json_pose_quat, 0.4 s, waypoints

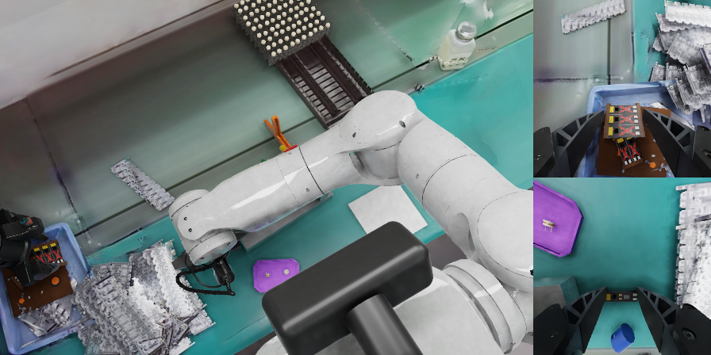R 301 66 15, 4 0 -100, 0 100 0, 42. L 442 344 57, 0 -31 -95, -100 0 1, 68. Camera 37 84 1071, 31 -17 -93, -48 -88 0
{"right": {"position": [0.301, 0.066, 0.015], "rotation": [0.022, 0.001, 1.000, 0.002], "gripper": 0.042}, "left": {"position": [0.442, 0.344, 0.057], "rotation": [0.112, 0.700, -0.697, 0.108], "gripper": 0.068}}

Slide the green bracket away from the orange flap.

{"right": {"position": [0.302, 0.068, 0.013], "rotation": [0.023, 0.001, 1.000, 0.002], "gripper": 0.056}, "left": {"position": [0.443, 0.343, 0.058], "rotation": [0.111, 0.700, -0.697, 0.111], "gripper": 0.070}}
